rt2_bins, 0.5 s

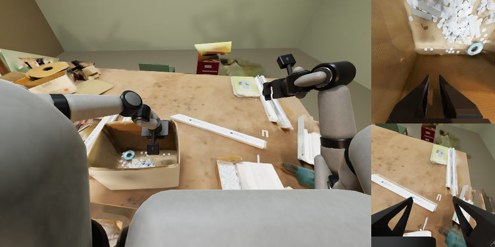R 553 -309 345, 75 -13 -65, 2 -98 21, 89. L 455 179 163, 23 2 -97, -4 100 1, 22. Base. Camera 62 58 659, 70 0 -72, 0 -100 0

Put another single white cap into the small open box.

0 128 128 128 128 128 128 2 126 126 67 129 131 127 191 128 128 128
